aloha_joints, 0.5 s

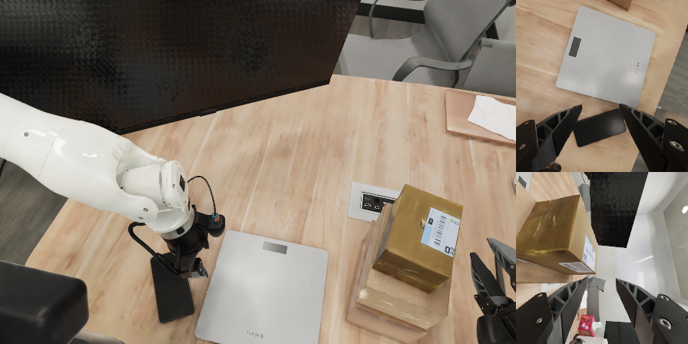R joints -124 -53 155 -100 -5 -54 46, 335 -504 319, 92 36 -13, 16 -3 99, 45. L joints -21 -67 34 -117 -116 45 12, 286 -24 133, -2 -24 -97, -95 -28 9, 62. Camera 33 -205 839, 57 14 -81, 24 -97 0
[-0.360, -1.175, 0.590, -2.038, -2.019, 0.789, 0.211, 0.79, -2.157, -0.933, 2.704, -1.746, -0.079, -0.935, 0.804, 0.57]

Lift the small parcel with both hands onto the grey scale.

[-0.494, -1.352, 0.529, -1.973, -2.093, 0.760, 0.243, 0.71, -2.181, -0.922, 2.703, -1.746, -0.087, -0.935, 0.770, 0.55]
